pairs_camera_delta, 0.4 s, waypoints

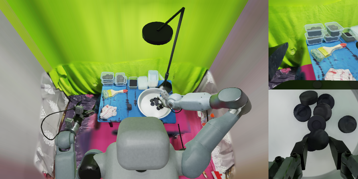R 209 128 1308, -17 19 97, 79 -56 25, 34. L -309 86 1098, 24 -65 72, 97 21 -14, 101. Camera 1216, -1 -54 -84

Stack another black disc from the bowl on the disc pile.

R: position x=+0 y=-19 z=-30 rotation rx=-0.1 ry=-0.1 rz=+0.3 grip=-9
